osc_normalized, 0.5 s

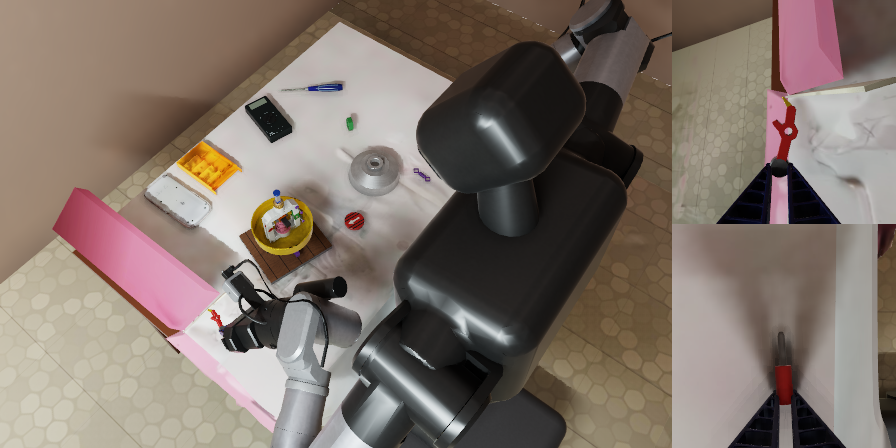R 194 -491 12, 1 -37 -93, -100 -3 0, 10. L 357 273 126, 70 28 -65, 1 -92 -38, 13. Camera -42 415 1153, 32 -39 -86, -78 -62 -1

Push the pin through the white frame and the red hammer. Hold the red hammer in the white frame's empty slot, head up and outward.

[0.011, 0.017, 0.374, -0.002, 0.001, -0.001, 1.00, -0.005, -0.095, 0.241, 0.337, -0.194, -0.304, 1.00]
